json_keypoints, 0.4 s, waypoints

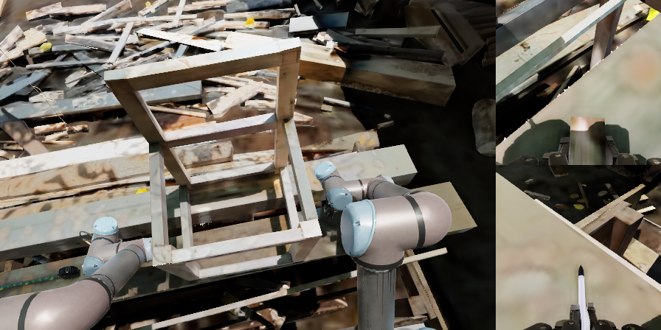R 464 -404 697, -43 -46 -78, -73 68 1, 8. L 404 614 723, -31 36 -88, 68 73 6, 34. Camera 9 -16 1977, 54 2 -84, -14 -98 -11
{"right": {"points": [515.8, -349.7, 790.6, 474.4, -413.8, 697.0, 454.2, -395.0, 697.1]}, "left": {"points": [441.7, 570.6, 828.3, 422.3, 633.2, 724.3, 386.0, 593.9, 721.2]}}

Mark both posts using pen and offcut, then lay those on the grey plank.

{"right": {"points": [517.7, -348.1, 784.8, 473.6, -409.6, 691.1, 458.9, -395.8, 691.2]}, "left": {"points": [441.3, 570.0, 822.9, 410.1, 620.4, 718.1, 396.5, 605.8, 717.0]}}
